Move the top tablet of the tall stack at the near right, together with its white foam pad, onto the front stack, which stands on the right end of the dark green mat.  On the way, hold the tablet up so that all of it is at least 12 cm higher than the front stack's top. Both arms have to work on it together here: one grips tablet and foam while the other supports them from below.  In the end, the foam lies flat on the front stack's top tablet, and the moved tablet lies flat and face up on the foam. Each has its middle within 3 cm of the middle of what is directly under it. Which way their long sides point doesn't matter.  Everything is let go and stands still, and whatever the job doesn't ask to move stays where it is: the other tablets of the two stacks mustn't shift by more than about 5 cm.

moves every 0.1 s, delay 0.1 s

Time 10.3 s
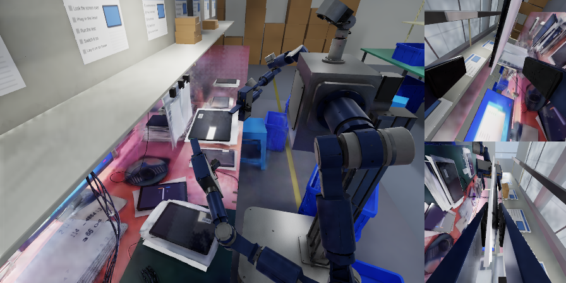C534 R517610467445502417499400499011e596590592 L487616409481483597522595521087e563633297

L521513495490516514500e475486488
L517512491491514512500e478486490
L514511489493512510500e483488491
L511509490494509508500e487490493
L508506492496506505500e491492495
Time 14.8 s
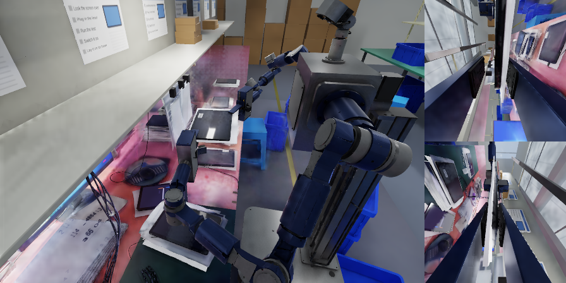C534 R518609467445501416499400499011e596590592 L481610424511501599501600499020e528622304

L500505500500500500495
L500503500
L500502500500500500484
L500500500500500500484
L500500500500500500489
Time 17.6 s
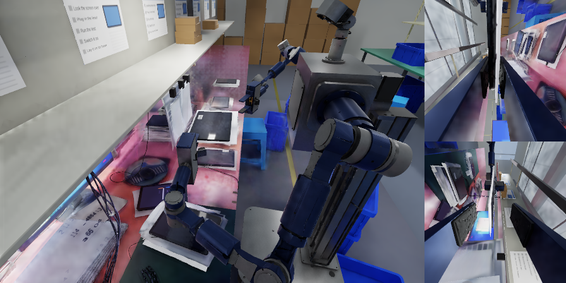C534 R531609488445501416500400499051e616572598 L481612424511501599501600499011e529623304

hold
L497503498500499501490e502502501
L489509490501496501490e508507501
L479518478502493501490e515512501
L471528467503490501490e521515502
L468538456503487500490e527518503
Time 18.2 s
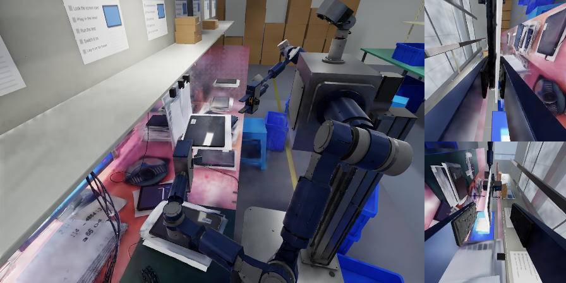C534 R531609488445501416500400499051e616572598 L474617417503499600499600501011e534626305

L470547444502485499490e534520504
L477555434501483499490e539520504
L486561427501482499490e542518504
L498565423500481498490e544516504
L509563422499481498490e545513505
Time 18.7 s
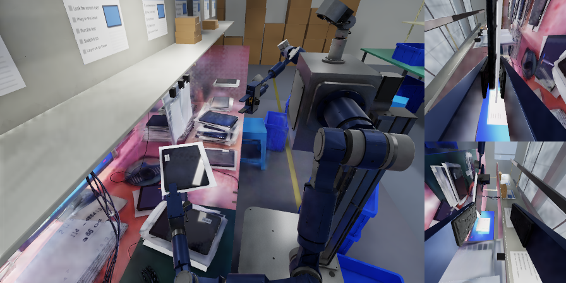C534 R531609488445501416500400499051e616572598 L461645383472496596498600503011e553636307

L520559426499482498490e542509505
L526551433498484497490e538506504
L528542444498487497490e531504504
L524530459498490499490e523502503
L516516477499494499490e514501502
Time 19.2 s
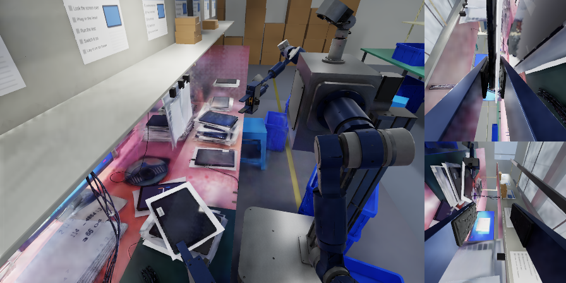C534 R531609488445501416500400499051e616572598 L471671347444501583501600500011e572640309

L506505492e505500501
hold
hold
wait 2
L501508500
L501514500
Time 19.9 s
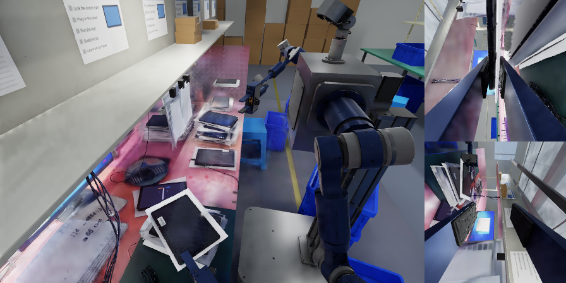C534 R531609488445501416500400499051e616572598 L474675343441501581501600500011e574640310

L500514500
L499510501
L499508501
L500507500
L500506500
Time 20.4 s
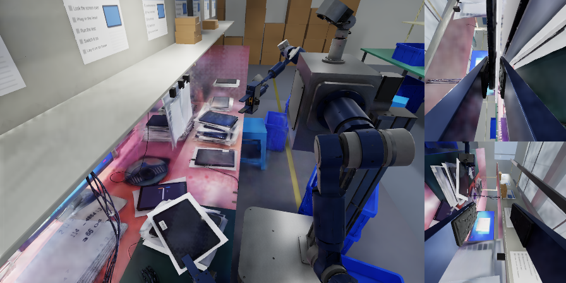C534 R531609488445501416500400499051e616572598 L474681343441501581502600500011e571640310

L500504500
L500504500
L500505500
L500504500
L500502500500500500521
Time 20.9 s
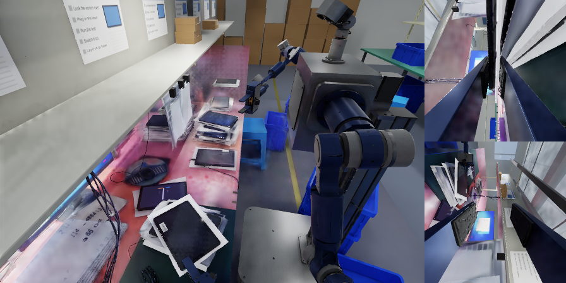C534 R531609488445501416500400499051e616572598 L474684343441501581501600500011e568640310

L500501500500500500521
L500500500499500501508
hold
L500502501
L500502501
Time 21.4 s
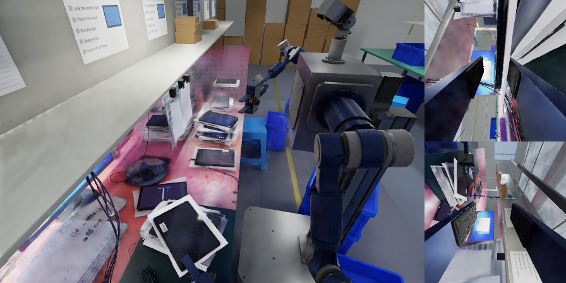C534 R531609488445501416500400499051e616572598 L474683343441500581501600501031e569640310

hold
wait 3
L510500487500497499500e514500498
L530499462498491498500e541499495
L534498458497491498500e546497495
L520501479499496498500e523497497
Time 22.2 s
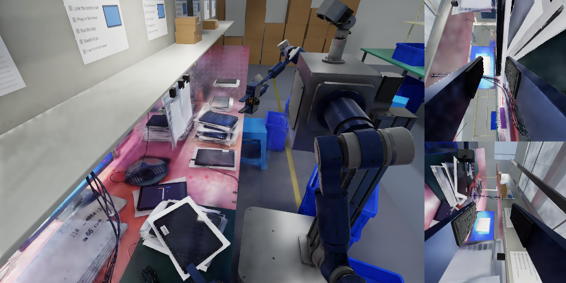C534 R531609488445501416500400499051e616572598 L483683331434504575503600497031e576640309

L504500496
hold
hold
hold
L500502501500500500469
L499504502500500500469
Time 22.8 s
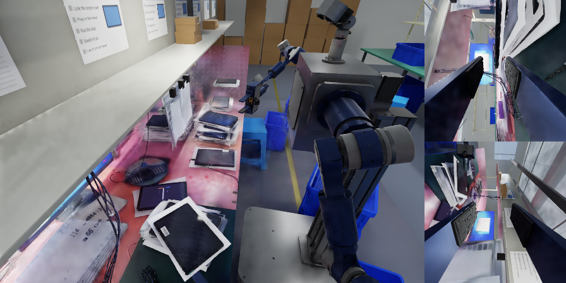C534 R531609488445501416500400499051e616572598 L484683330433504575503600498008e581639309

L497504503500500500492
L497504504
L496502506
L495500507
L494500508
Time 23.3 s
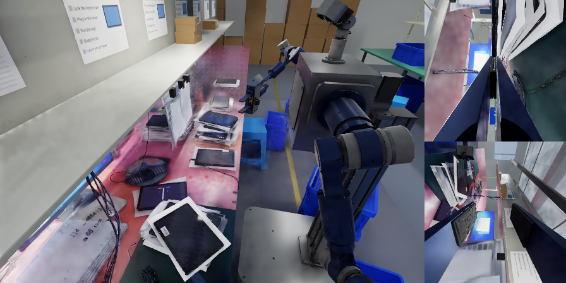C534 R531609488445501416500400499051e616572598 L482684332433504574503600498000e580640310

L494500508
L495500507
L495500507
L495500507
L496500505
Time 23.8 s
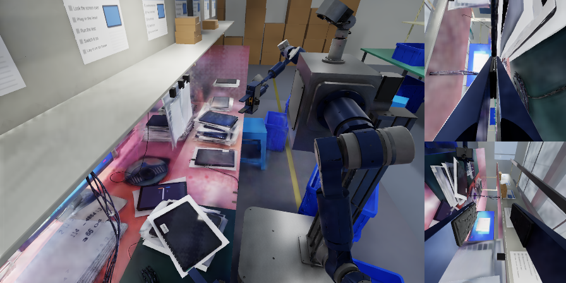C534 R531609488445501416500400499051e616572598 L479684336433504574503600498000e579641311

L501500499
L504499494
L508493489
L512488485
L513487483
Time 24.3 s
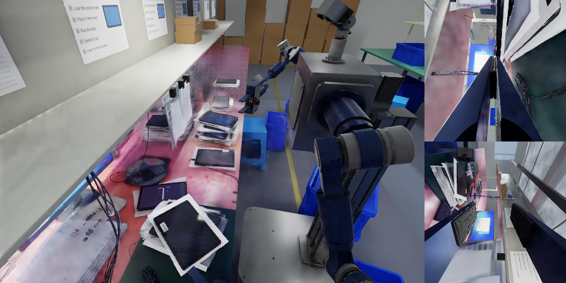C534 R531609488445501416500400499051e616572598 L480682334434503575503600498000e580640311

L512487483
L507493490
L502499498
hold
hold
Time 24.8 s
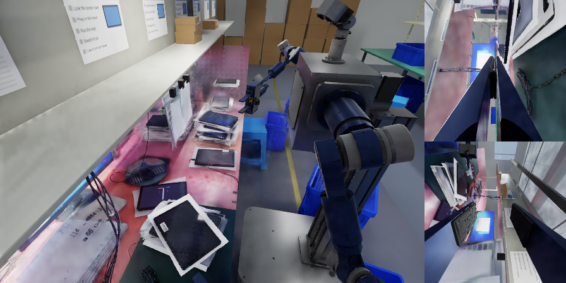C534 R531609488445501416500400499051e616572598 L484678328433503574502600498000e584639308

L500500500500500500540
L500500500500500500540
L500500500500500500524
hold
hold
hold
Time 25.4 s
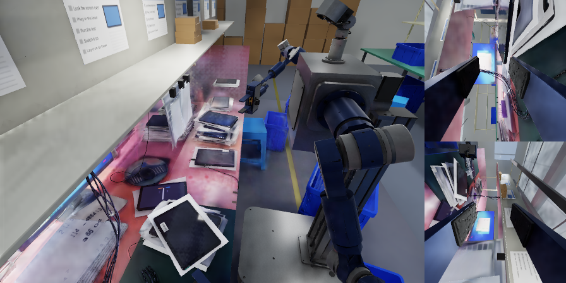C534 R531609488445501416500400499051e616572598 L484678328433503574502600498043e584639308

hold
hold
hold
hold
hold
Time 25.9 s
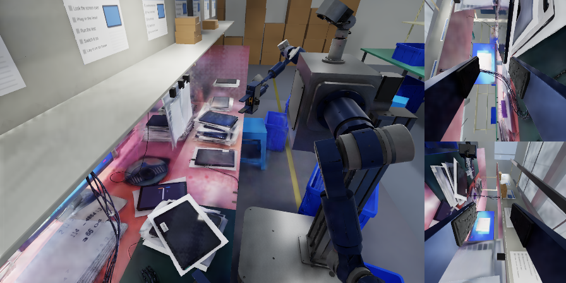C534 R531609488445501416500400499051e616572598 L484678328433503574502600498043e584639308

hold
hold
hold
hold
hold
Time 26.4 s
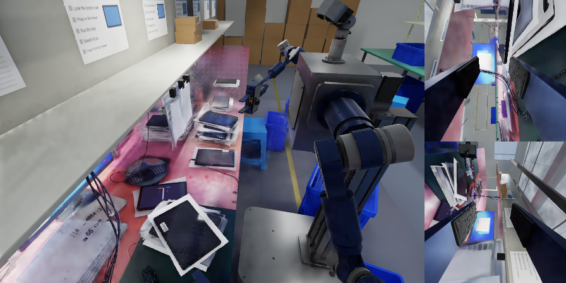C534 R531609488445501416500400499051e616572598 L484678328433503574502600498043e584639308

done
